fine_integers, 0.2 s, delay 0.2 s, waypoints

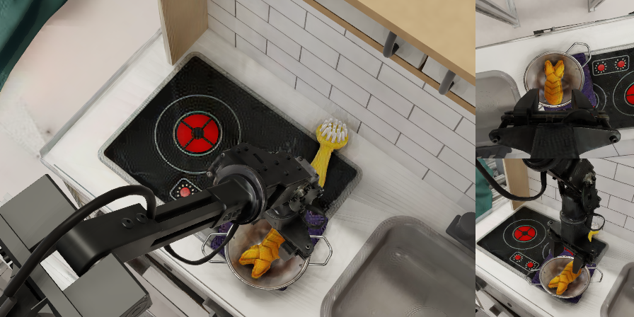R 231 -35 83, -1 -1 -100, 17 99 -1, 44. Camera 27 -151 878, 28 23 -93, 64 -77 0
23050,-3483,8303,-2690,-31168,158,4405

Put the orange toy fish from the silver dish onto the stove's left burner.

23315,-3814,7754,-2764,-31157,75,4282
